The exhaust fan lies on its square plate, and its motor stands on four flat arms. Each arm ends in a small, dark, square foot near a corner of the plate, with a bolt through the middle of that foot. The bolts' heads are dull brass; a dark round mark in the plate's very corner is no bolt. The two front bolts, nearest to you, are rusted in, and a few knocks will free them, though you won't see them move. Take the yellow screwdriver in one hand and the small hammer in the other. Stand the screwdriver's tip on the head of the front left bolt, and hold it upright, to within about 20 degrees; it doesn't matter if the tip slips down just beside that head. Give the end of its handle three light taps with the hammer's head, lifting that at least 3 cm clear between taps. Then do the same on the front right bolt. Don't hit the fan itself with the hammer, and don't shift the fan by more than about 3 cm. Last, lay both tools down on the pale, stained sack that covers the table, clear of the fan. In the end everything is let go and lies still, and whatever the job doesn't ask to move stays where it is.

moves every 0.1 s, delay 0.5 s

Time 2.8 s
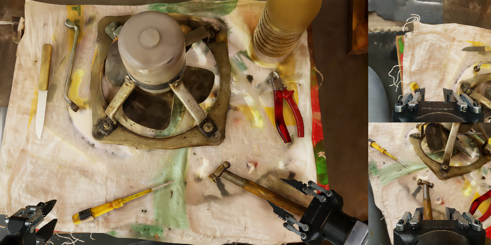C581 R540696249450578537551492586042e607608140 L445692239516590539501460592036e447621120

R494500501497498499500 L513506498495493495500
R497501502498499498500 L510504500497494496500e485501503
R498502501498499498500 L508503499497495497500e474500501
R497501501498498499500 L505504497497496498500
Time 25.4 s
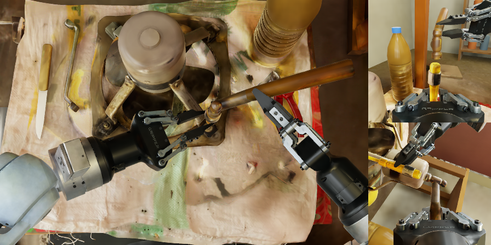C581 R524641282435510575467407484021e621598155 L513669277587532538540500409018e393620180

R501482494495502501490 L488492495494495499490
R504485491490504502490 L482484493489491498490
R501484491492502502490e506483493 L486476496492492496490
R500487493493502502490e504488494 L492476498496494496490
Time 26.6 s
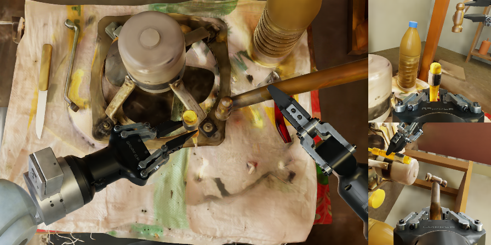C581 R526626279439520577469405500021e627586153 L505665273582537544553482417018e387616171

hold
hold
hold
R500504499498501500490 L498500499498498499490
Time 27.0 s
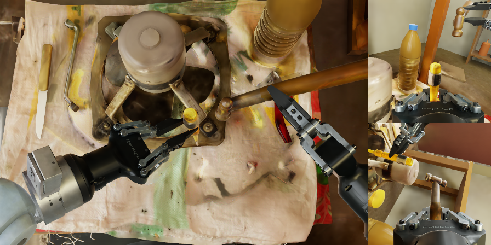C581 R526626279439520576469405500021e627586153 L505663274582536545553482417018e387616172

R500507497496502500490 L496500498496496499490
R499514494493504501490 L493504494491493498490
R497520492490505501490 L491504492487490497490
R497523490488506501490 L489505491486488497490
R497521491488506501490 L490504490487488496490
R496520490488505502490 L491505489486488496490
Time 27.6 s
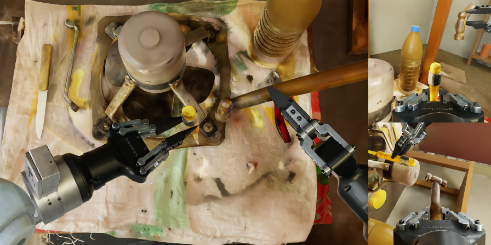C581 R526627279439522577468405502021e627586153 L504662274581536546555481418018e387616170

R497519491489505502490 L490506490486488497490
R498520492489505501490 L489505490487488496490
R498520492489506501490 L489506490486488496490
R498519492489506502490 L488508490485488497490
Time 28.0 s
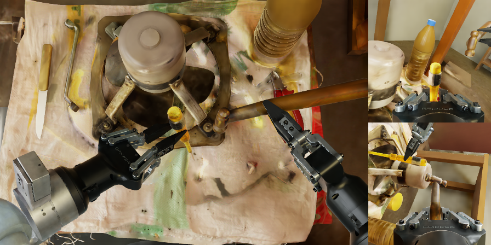C581 R526636275445533577470407519021e626588151 L500664272575541551565465433018e387616164

R497520491488505502490 L488507491486488497490
R498520492488505502490 L488508490487488496490e499496490
R498519492489505502490 L488509490487488496490e496494493
R498521492489505502490 L487511489486489498490
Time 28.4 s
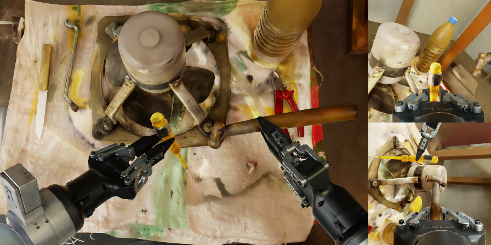C581 R526645271451546574473411537021e624592150 L495667268568548556573449455018e390616155

R499522492488505502490 L488510489486489497490
R500521492488505502490 L489509490487488496490e502499493
R500520492489506502490 L487511490486488497490e498497497
R499522491488505502490 L487513490486489497490
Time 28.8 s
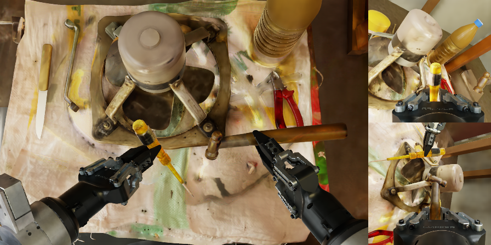C581 R525654267456558569479419555021e621597150 L489670265560557557576438481018e392616149

R498522491488505502490 L487512492487488497490
R500521493489505502490 L487513491486488497490
R499522491488504503490 L487512491486488497490e504502497
R501522491488505503490 L486513493487488497490e504502498
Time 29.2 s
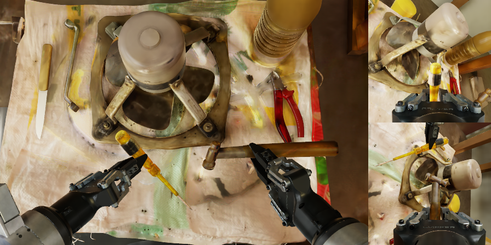C581 R525663264459568561486429569021e617602151 L483675261553565554574433508018e394616145

R500522491488505503490e485515500 L487514492487488497490
R499522490488504503490e484516500 L486516492486487497490
R500521492488505503490 L487516491486488497490
R502521492488505502490 L486516493487488498490
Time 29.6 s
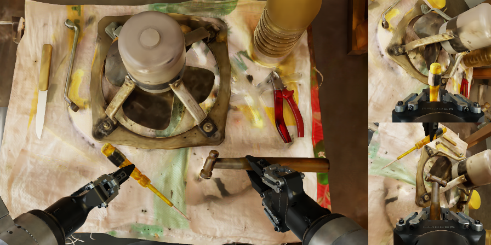C581 R525671259461577551493443582021e614607152 L478680257547574548567435535018e397617143

R501521492488504503490 L486516494487487497490
R499522490488503503490 L487516493486487497490
R500523490488504503490e485513502 L486517493486488497490
R499522489488504504490e483514502 L488517495486488497490
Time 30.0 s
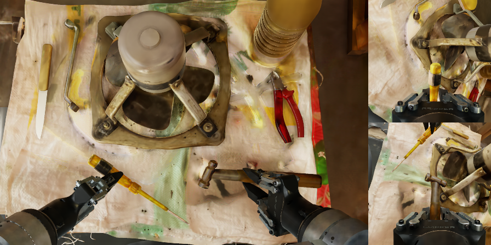C581 R525680255460583539501458591021e609612153 L472686253543581540555441559018e400619142

R500522490488504504490 L486518495486487498490
R501522491488503503490 L488517495487488497490
R501522491488503503490 L489518494487488497490
R500523493492502502490 L491521497491491498490
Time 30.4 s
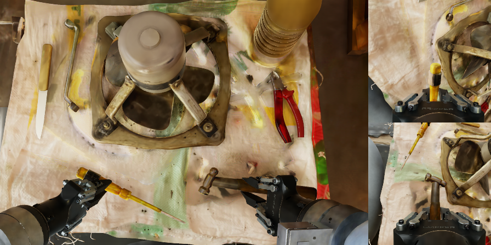C581 R525689251459587526508475597021e606616155 L467692250541586531540453579018e404622143

R499522496495501501490e487509501 L496520499495496499490e497501506
R498518496497500501490e487509499 L497518498497497499490e494499506
R499510499 L498511498
R501509499 L499510497
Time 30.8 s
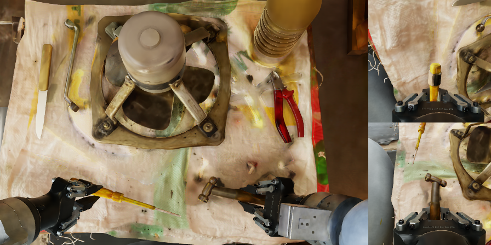C581 R525697246455588513513493599021e601620157 L462698247540589520523469592018e407625145

R499509499 L500510498
R499509498 L500511498
R498508498 L501510499
R498508499 L501509498e497500504
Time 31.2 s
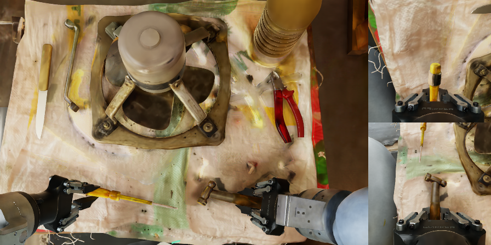C581 R525705245454588508515499599021e597623157 L460705247541590517516475595018e408626147

R498508499 L501509498e497499504
R498507499e492505500 L500508498
R498504499e493504499 L500505499
R498501498 L500503499
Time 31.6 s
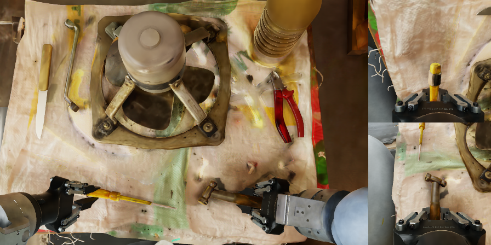C581 R526708245454588508515499599021e596623157 L460708247540590517516475596018e408626148

R499501498 L501502499
R499501498 L501502499
R499501498 L501502499
R499501498
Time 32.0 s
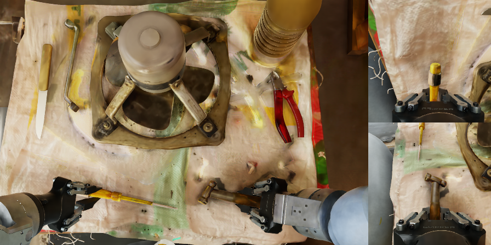C581 R525711245454588508515499599021e594624157 L460710246541590517515475596018e407626148

hold
hold
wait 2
R500500500499500500521 L500500500499500500518
R500499500499500500521 L500499500499500500518
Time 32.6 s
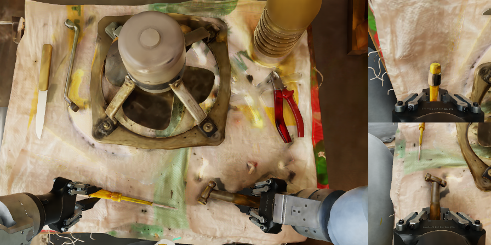C581 R525711245454588508515499599021e594625157 L460711246540590517516475596018e407626148

R500496501500501500518 L499497500500500500515
R501495500500501500506 L499495499500500500505
R505484499 L496483498
R508473498 L493472498
R510462500 L490460499
R511456499 L489454498
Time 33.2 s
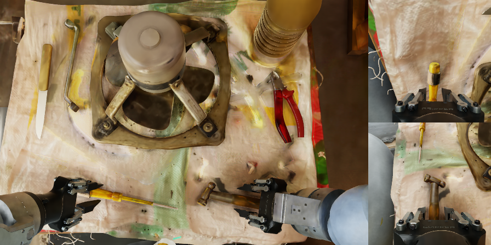C581 R525710244454588507515500599038e594625157 L460711246541590516516476596032e407626148

R510463500 L491461499e475484501
R507472500 L493471499e474484504
R504486498 L496486498
R502496500 L499495499
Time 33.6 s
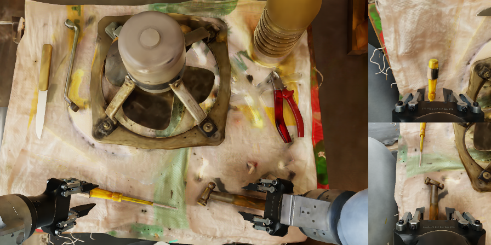C581 R527702244454588507516500599041e597623156 L459703245541590516516476596035e404624147

hold
hold
hold
hold
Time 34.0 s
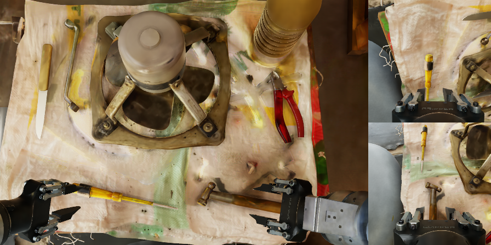C581 R530689244454588508516500599041e602619156 L456689245541590516515475596035e397619147

hold
hold
hold
hold
hold
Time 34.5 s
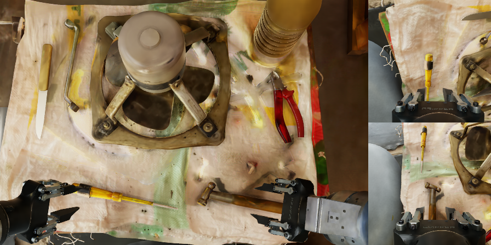C581 R530689244454588508516499599041e602619155 L456689244541590516516476596035e396618147

hold
hold
hold
hold
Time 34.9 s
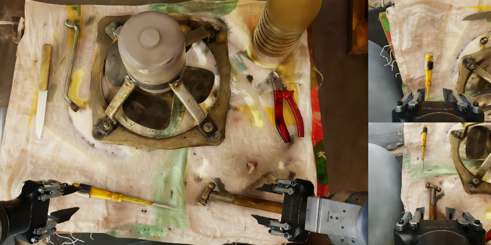C581 R530689244454588508516500599041e602619156 L456689244541590516516476596035e396618147

hold
hold
hold
hold
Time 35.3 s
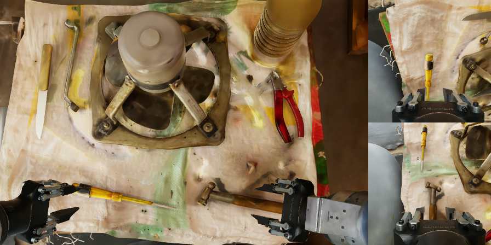C581 R530689244454588508516500599041e602619156 L456689244541590516516476596035e396618147

done
